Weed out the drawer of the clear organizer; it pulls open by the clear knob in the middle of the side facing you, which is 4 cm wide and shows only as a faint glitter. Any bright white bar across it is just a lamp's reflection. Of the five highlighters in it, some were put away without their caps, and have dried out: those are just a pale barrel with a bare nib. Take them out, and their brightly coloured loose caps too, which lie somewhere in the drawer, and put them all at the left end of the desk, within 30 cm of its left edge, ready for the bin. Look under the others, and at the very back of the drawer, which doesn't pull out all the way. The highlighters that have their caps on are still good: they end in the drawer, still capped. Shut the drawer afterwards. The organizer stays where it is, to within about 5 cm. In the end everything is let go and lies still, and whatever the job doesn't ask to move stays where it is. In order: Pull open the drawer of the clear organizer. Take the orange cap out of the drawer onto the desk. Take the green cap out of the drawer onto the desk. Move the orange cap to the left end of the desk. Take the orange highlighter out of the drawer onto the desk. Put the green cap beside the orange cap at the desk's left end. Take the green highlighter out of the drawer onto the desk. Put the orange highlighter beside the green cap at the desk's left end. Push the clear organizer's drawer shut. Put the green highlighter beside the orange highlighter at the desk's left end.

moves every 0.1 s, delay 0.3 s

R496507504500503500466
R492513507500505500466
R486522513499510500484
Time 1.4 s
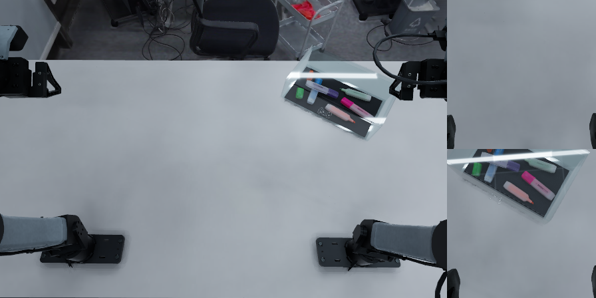C562 R599603343504586551600499495098 L399607346502590544600498500098

R484525514500514500500
R484527515500517500500
R486528515500519500500
R486528516500520500500
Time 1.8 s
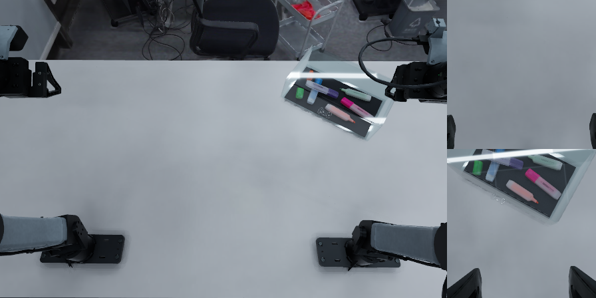C562 R595609346504587549600500493065 L399607346502590544600498500098

R487531518499521499500
R493523513499517499500
R493523514500517499500
R490523516502518499500
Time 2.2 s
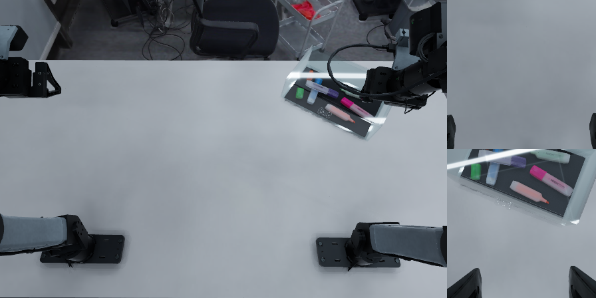C562 R588619352510588547598500480065 L399607346502590544600498500098

R484530519501518499500
R490524513500515499500
R492523514500515498500
R491524517501516498500
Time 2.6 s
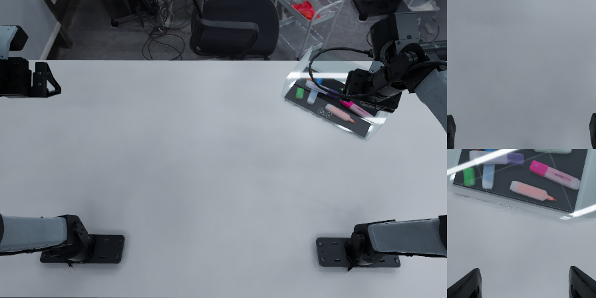C562 R582629358516589543593500464065 L399607346502590544600498500098

R487530520501516498500
R492522514501513498500
R498519512502510498500
R502518513503508498500
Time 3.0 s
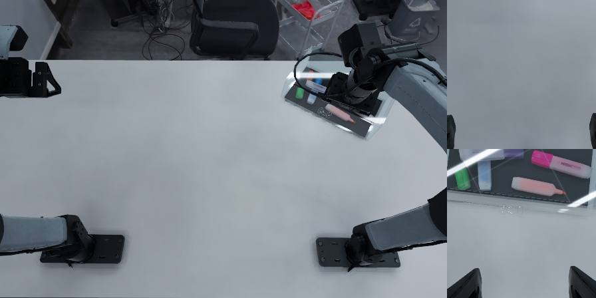C562 R578637362521590539589499454065 L399607346502590544600498500098

R503521512502506498500
R503521509500505498500
R504516508500504498500
R504510507501504498500
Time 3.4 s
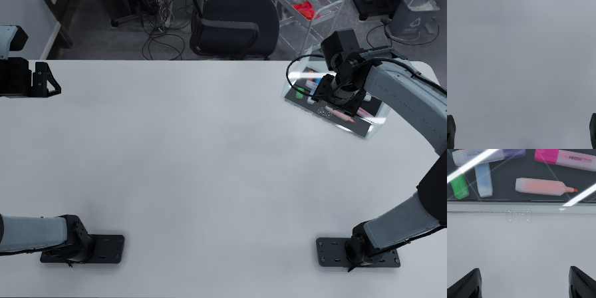C562 R576646367524590537584500446065 L399607346502590544600498500098

R505509505501503497500
R506509505501502497500
R507509505501502497500
R507510505500502497500
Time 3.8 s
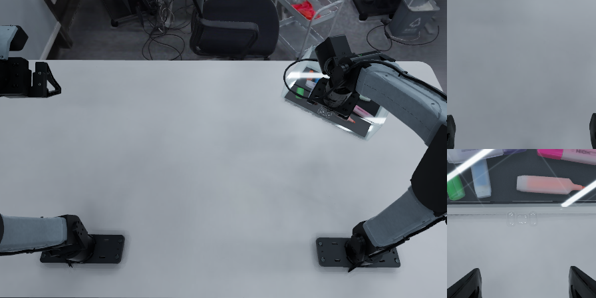C562 R576650368524590536583500445065 L399607346502590544600498500098

R508509505500502497500
R508508505500502497500
R506505503501501497500
R506503503
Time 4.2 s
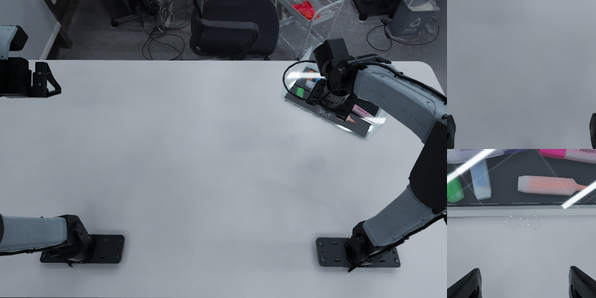C562 R576653369525590537583500444065 L399607346502590544600498500098

R506501502
R505500502
R505500502
R505500502
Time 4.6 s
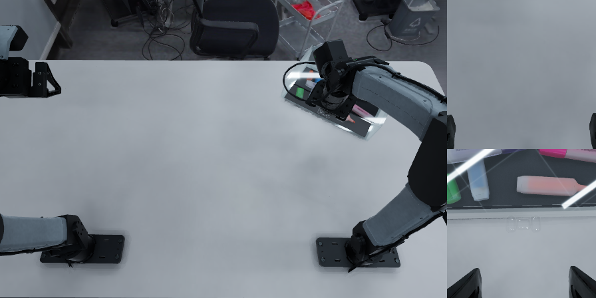C562 R576654370525590536583500444065 L399607346502590544600498500098

R505500502
R505500502
R505500502
R504500501
R503500501
R502501501
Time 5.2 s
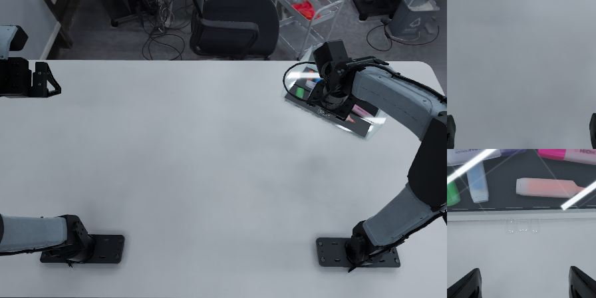C562 R577654370526589537583499444065 L399607346502590544600498500098

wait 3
R502506502
R502511503
R503523506
R504529507
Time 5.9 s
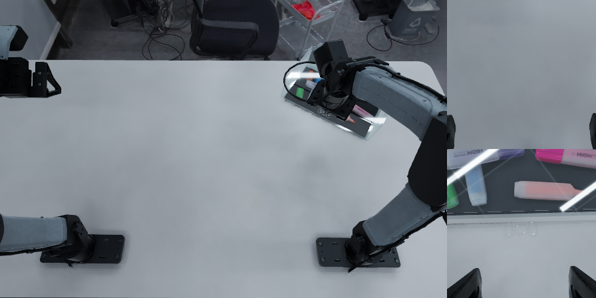C562 R577654370527589538582499443065 L399607346502590544600498500098

R504526505
R504522504
R503516506
R503515506
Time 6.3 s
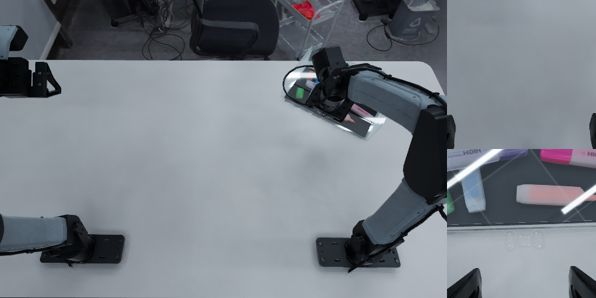C562 R579662373528589537582498443065 L399607346502590544600498500098

R503514504
R501509502
R501507502
R501506504
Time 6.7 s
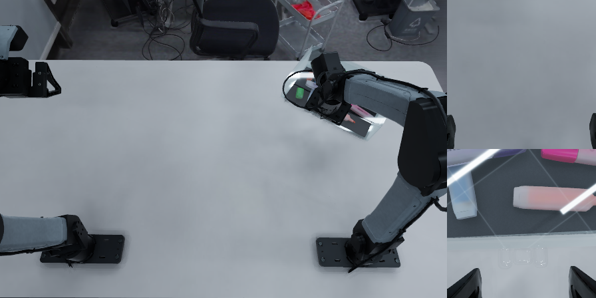C562 R580666375528588538582498443065 L399607346502590544600498500098

R501508505
R501508505
R500506504
R499503504
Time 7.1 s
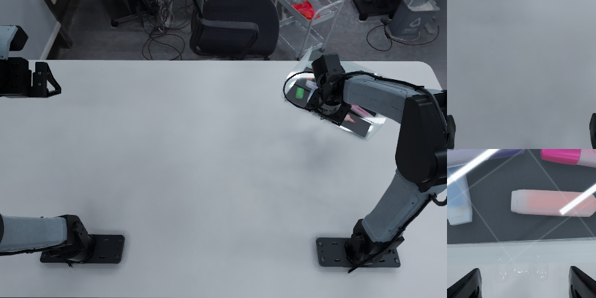C562 R582669376529588537582498443065 L399607346502590544600498500098

R498502503
R497502503
R496501503
R496500502
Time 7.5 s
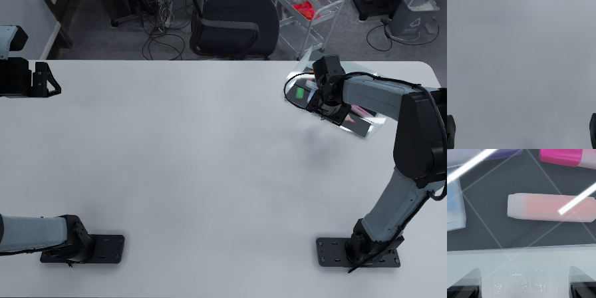C562 R583670377529588537582497443065 L399607346502590544600498500098

R496500502
R496499502
R496499502
R496499502
R496499503
R496499502
R496499502
R496499503
R496499503
R496499502
R496499502
R496499502
R496499502
R496499502
R497499503
R498499502
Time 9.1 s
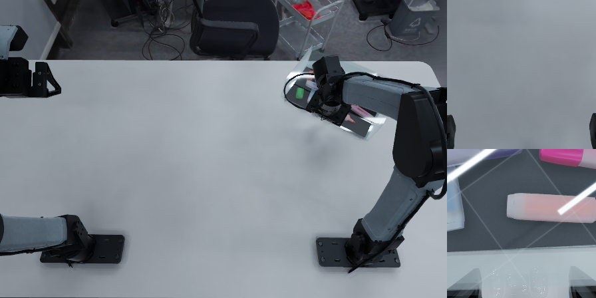C562 R583671377529588537582497443065 L399607346502590544600498500098

R499499503
R499499503
R499498502
R499498503
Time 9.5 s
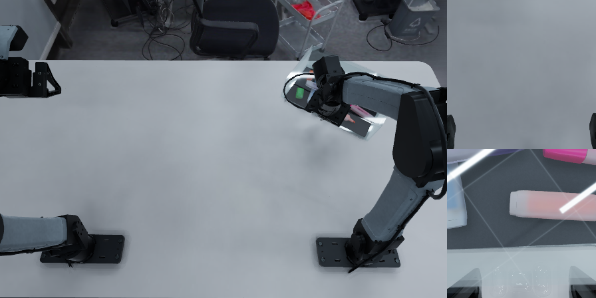C562 R582671377528589536582498443065 L399607346502590544600498500098

R500498503
R500498503
R500498503500500501464
R500498503500500501464
R499497503501500500483
R500497502501500500488
R500497502500500500488
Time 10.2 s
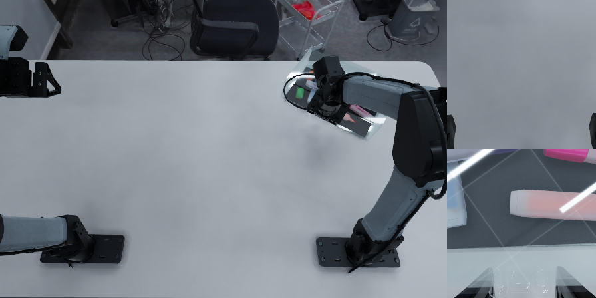C562 R582671377527589536582498443044 L399607346502590544600498500098

R500498502500500500488
R497498497
R493498492
R485498480
R479498468
R481498470
R481498469
R478498466
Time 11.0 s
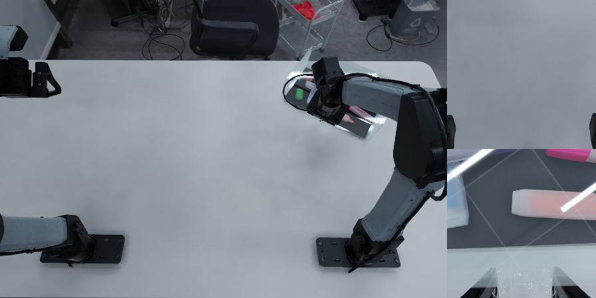C562 R580671375527589536583498444041 L399607346502590544600498500098

R480499468
R479498467
R478499465
R480498468
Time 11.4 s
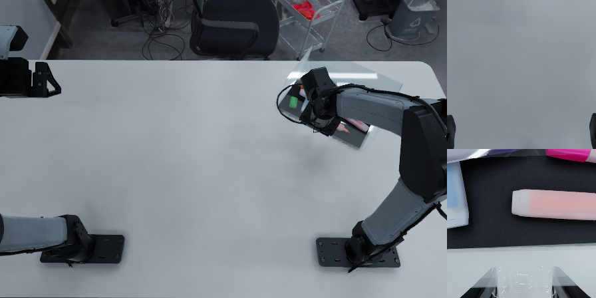C562 R574671366527589537583498444041 L399607346502590544600498500098

R482498471
R485499474
R485499475
R488499477
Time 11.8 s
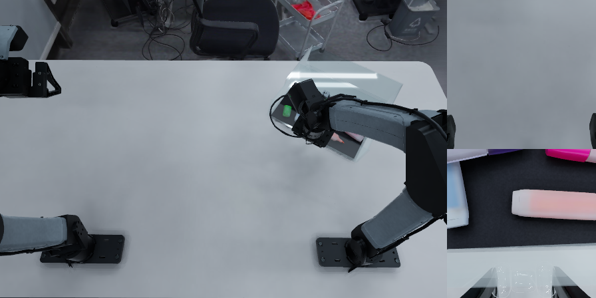C562 R568671357527589536582498443041 L399607346502590544600498500098

R491499481
R492499483
R493499485
R494499485
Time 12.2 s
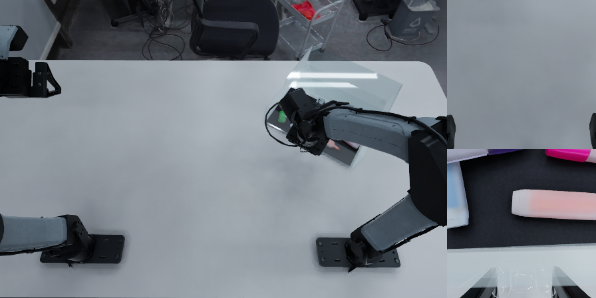C562 R563671352527589536582498443041 L399607346502590544600498500098

R495499485
R495498485
R495498486
R496498489
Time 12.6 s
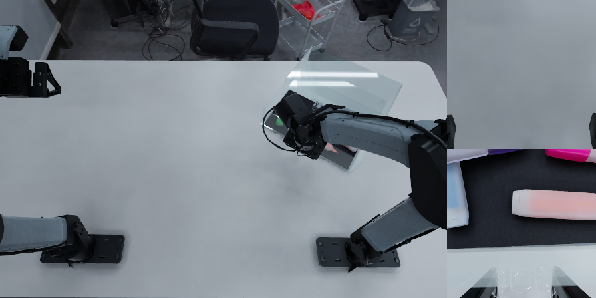C562 R561671349527589537582498443041 L399607346502590544600498500098

R498498491
R500499492
R500499493
R500498493
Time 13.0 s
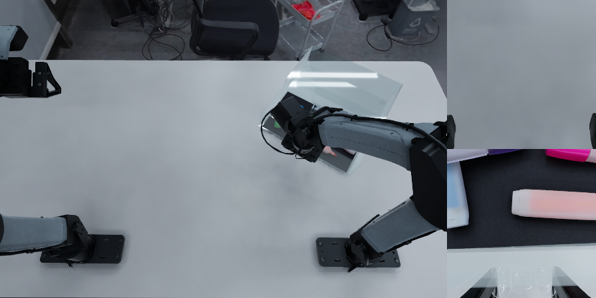C562 R560671347527589536582498443041 L399607346502590544600498500098

R500498493
R500499493
R500499493
R500498493
R500498493
R500499493
R500498493
R500499493
R500499493
R500498493
R500498493
R500498493
R500499493
R500498493
R500498494
R500498495
R500498495
R500498495
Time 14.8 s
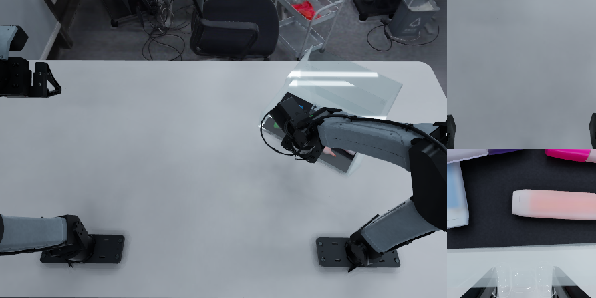C562 R560671347527589537582498443041 L399607346502590544600498500098

R500498495
R500498495
R500498494
R499498493
R499497494
R499497495
R499498496
R500498497
R501498498501500499518
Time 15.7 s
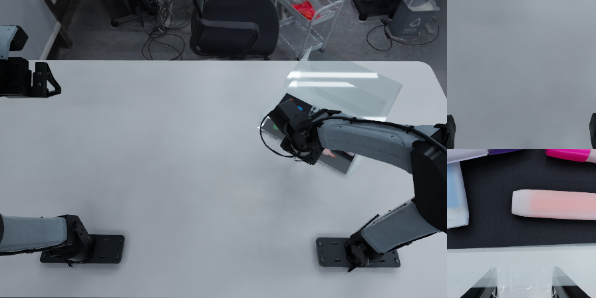C562 R559671345527589537582498443041 L399607346502590544600498500098

R501498498501500499518
R501498498501501499513
R501497500
R502497500
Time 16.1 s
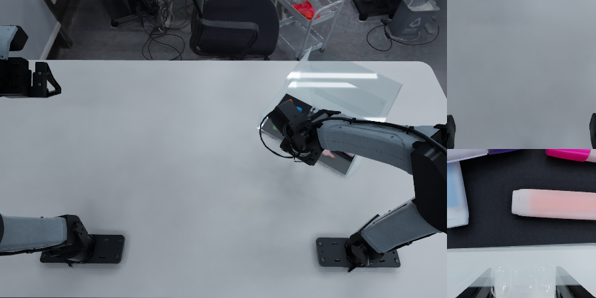C562 R559671345527589537582498443051 L399607346502590544600498500098

R502497501
R500491499
R499485497
R496468498503501501532
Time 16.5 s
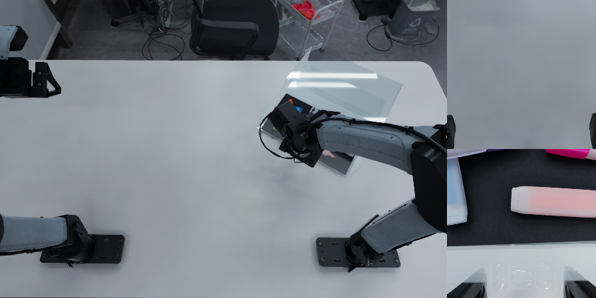C562 R559672344527589536582498443058 L399607346502590544600498500098

R493451502505501502532
R494437511507501503515
R497431518507501504500
R507436530505501504500
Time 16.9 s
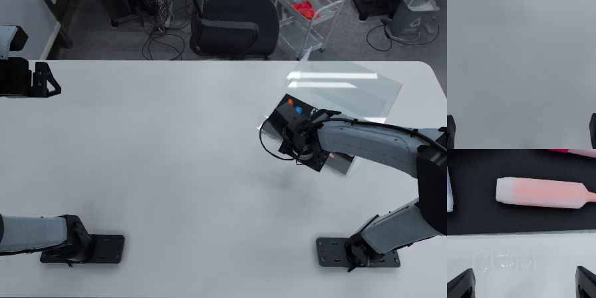C562 R560666340530590532583492444089 L399607346502590544600498500098

R516442540504500504500
R520461540502498503500
R517479534500496501500
R513493526497495500500
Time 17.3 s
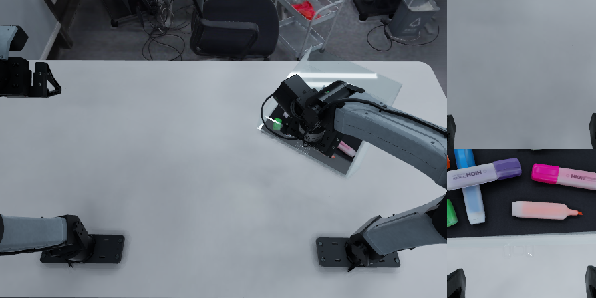C562 R560648345528590535582497442089 L399607346502590544600498500098

R510496520497496500500
R506499516498497500500
R504503513
R503505512
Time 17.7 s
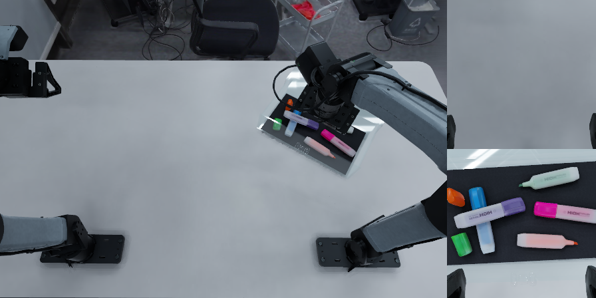C562 R567641355526590535582498443089 L399607346502590544600498500098

R503505512
R503507511
R503508508
R503510506
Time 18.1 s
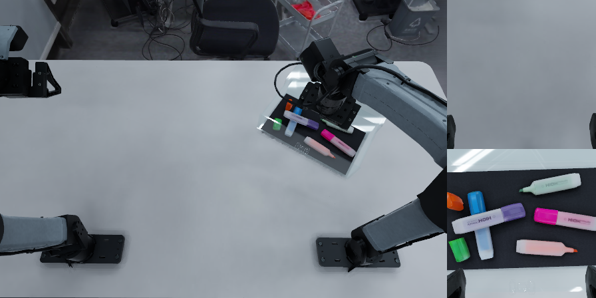C562 R568642357526590534583497444089 L399607346502590544600498500098

R504512504
R503510503
R503508502
R503506503
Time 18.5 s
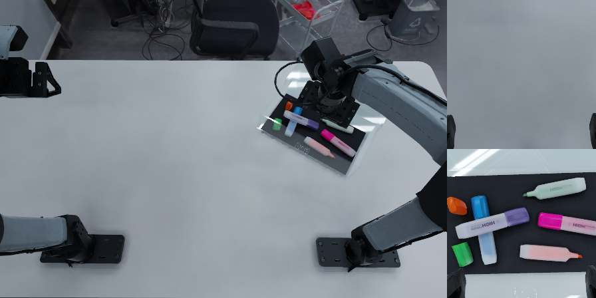C562 R568644359525590536583499445089 L399607346502590544600498500098

R503506503
R502505503
R502505503
R502505504
R502505504
R502505504
R502504504
R502504503
R502503503
R502502503
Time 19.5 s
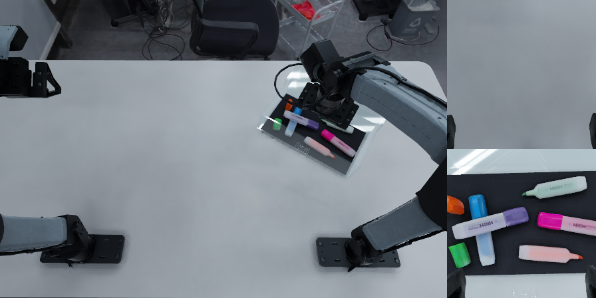C562 R568645359525590535583498445089 L399607346502590544600498500098

R502502503
R502502503
R502502502
R501502502
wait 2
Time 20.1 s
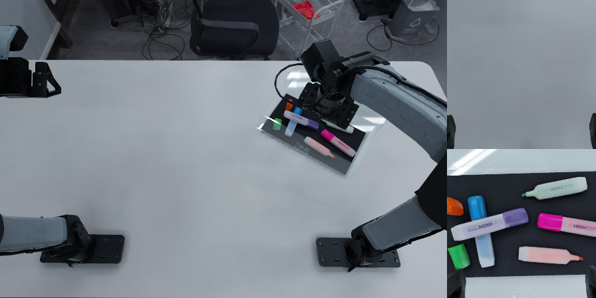C562 R569645359525590535583498444089 L399607346502590544600498500098

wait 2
R497505507500498501460
R493508514499496502460
R487514522498494502468
R482516530498492503487
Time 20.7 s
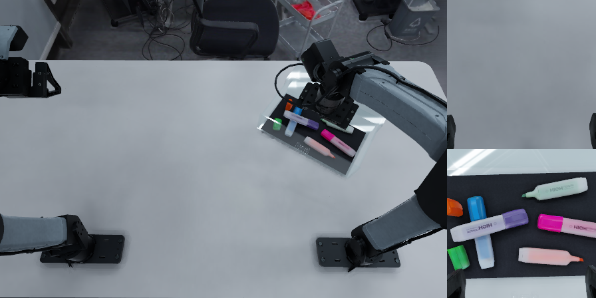C562 R569646360525590535583498445079 L399607346502590544600498500098

R479513536499490504494
R479511537499490505500
R479511538499489505500
R478512538499489505500
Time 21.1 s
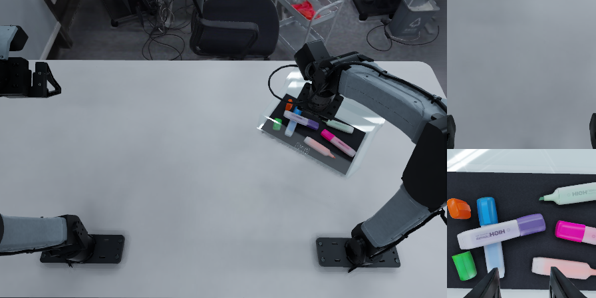C562 R565653367522592533586498449038 L399607346502590544600498500098

R482507528499491504500
R484510526500492504500
R485511526501493504500
R486513526501494504500
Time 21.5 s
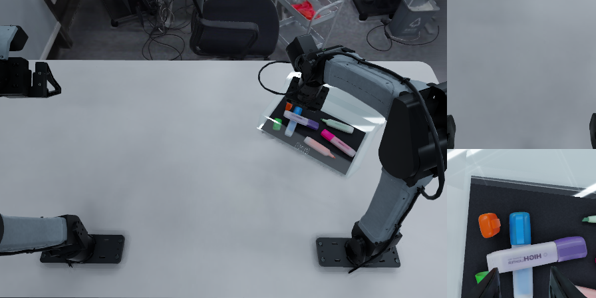C562 R559661379515594531591499459038 L399607346502590544600498500098

R490509517500496503500
R493507513501497502500
R495505512502498502500
R496507511
